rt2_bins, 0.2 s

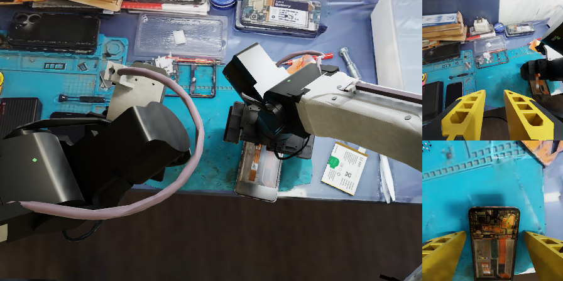R 285 -124 18, 22 -5 -97, -18 -98 1, 89. L 238 68 169, 71 -16 -69, -22 -97 -1, 28. Camera 2 0 702, 37 -4 -93, 2 -100 5

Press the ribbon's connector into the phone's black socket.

0 128 129 129 128 128 128 11 128 128 128 128 128 128 179
